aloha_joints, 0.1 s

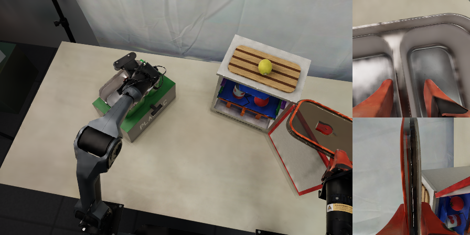R joints 8 31 -43 -20 32 110, 219 -327 375, 96 -17 -22, -22 3 -98, 14. L joints -17 116 -98 31 64 -73, 471 279 166, 37 39 -84, 74 -67 2, 31. Camera -19 33 970, 42 7 -90, 17 -99 0
[-0.288, 2.023, -1.705, 0.535, 1.117, -1.271, 0.31, 0.138, 0.545, -0.754, -0.350, 0.555, 1.919, 0.14]

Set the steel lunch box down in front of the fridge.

[-0.274, 2.043, -1.696, 0.534, 1.099, -1.275, 0.32, 0.138, 0.545, -0.754, -0.350, 0.555, 1.919, 0.00]
